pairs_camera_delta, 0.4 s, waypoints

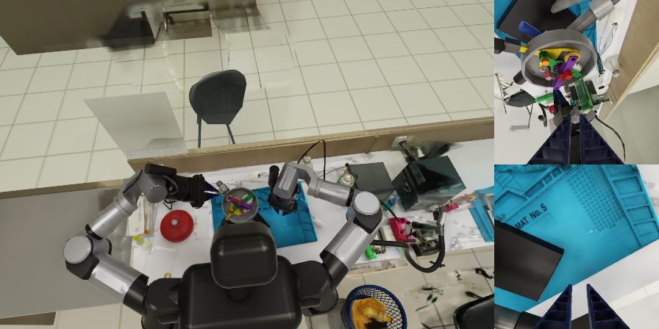R 146 211 1207, 3 51 86, 92 33 -23, 18. L -119 112 1085, 64 18 74, -3 -96 26, 12. Camera 1323, -2 -51 -86

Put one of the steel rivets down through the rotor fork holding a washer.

R: position x=+0 y=+0 z=+0 grip=+1 | L: position x=+26 y=-5 z=+26 rotation rx=-9.1 ry=-21.3 rz=+12.6 grip=-12
